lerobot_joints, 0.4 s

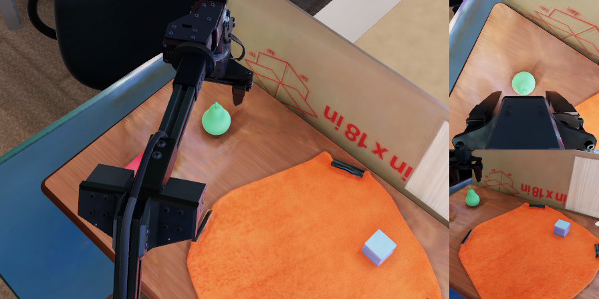R joints 32 32 -25 -1 76 1, 375 230 90, 9 4 -100, 52 -86 1, 51. Camera -2 -151 818, 37 36 -85, 70 -72 0
{"j1.pos": 32.0, "j2.pos": 31.6, "j3.pos": -24.9, "j4.pos": -0.6, "j5.pos": 76.4, "j6.pos": 1.1, "grip.pos": 100}

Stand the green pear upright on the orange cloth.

{"j1.pos": 32.2, "j2.pos": 32.5, "j3.pos": -24.8, "j4.pos": -0.5, "j5.pos": 76.8, "j6.pos": 0.4, "grip.pos": 100}
